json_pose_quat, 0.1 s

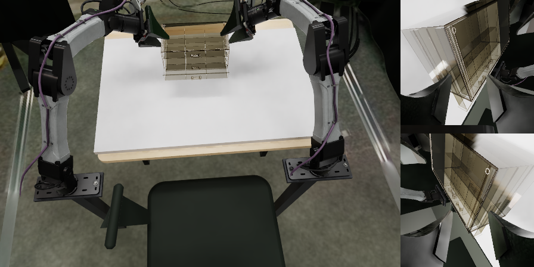R 456 -150 153, 12 86 -50, 19 -51 -84, 57. L 463 80 147, 22 -85 -48, -26 -52 81, 56. Camera -303 -6 921, 45 -2 -89, -7 -100 -1
{"right": {"position": [0.456, -0.150, 0.153], "rotation": [0.492, -0.863, -0.053, -0.102], "gripper": 0.057}, "left": {"position": [0.463, 0.080, 0.147], "rotation": [0.484, 0.858, -0.061, 0.160], "gripper": 0.056}}

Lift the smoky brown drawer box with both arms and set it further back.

{"right": {"position": [0.457, -0.139, 0.171], "rotation": [0.541, -0.833, -0.085, -0.083], "gripper": 0.055}, "left": {"position": [0.464, 0.045, 0.181], "rotation": [0.538, 0.821, -0.121, 0.145], "gripper": 0.054}}
